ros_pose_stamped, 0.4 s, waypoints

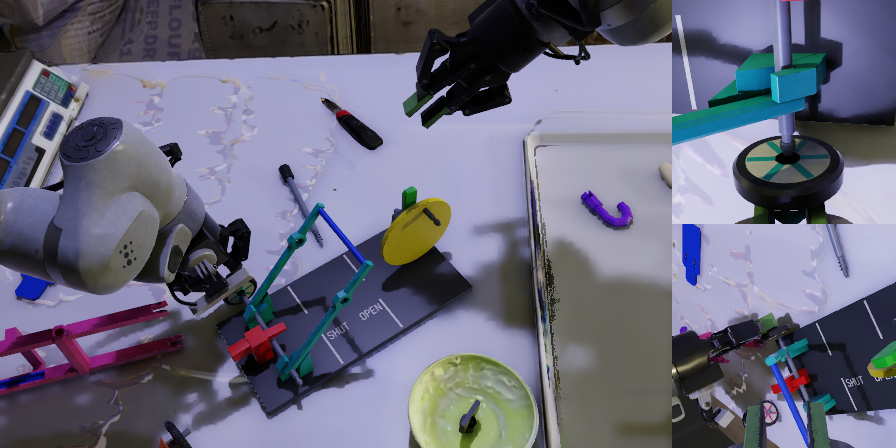R 622 18 279, -9 70 -70, 6 -70 -71, 23. L 518 287 53, 15 -19 -97, -58 77 -24, 18. Camera -8 13 846, 62 13 -78, 9 -99 -9
right_pose: {position: {x: 0.6217, y: 0.0180, z: 0.2791}, orientation: {x: -0.922, y: -0.044, z: 0.031, w: 0.383}}
right_gripper: {position: 0.0235}
left_pose: {position: {x: 0.5179, y: 0.2867, z: 0.0532}, orientation: {x: -0.315, y: 0.941, z: -0.115, w: 0.041}}
left_gripper: {position: 0.0182}

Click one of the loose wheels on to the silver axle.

right_pose: {position: {x: 0.6218, y: 0.0180, z: 0.2792}, orientation: {x: -0.922, y: -0.044, z: 0.031, w: 0.383}}
right_gripper: {position: 0.0236}
left_pose: {position: {x: 0.5013, y: 0.2723, z: 0.0524}, orientation: {x: -0.319, y: 0.940, z: -0.115, w: 0.040}}
left_gripper: {position: 0.0001}
